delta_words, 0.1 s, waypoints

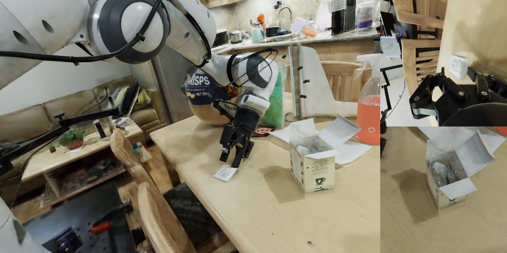R 30 382 564, -56 65 -51, 49 76 43, 62. Camera 416, -9 39 92, 97 23 0

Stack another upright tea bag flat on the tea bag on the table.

R right 3 up 9 tipaway 0 close 1
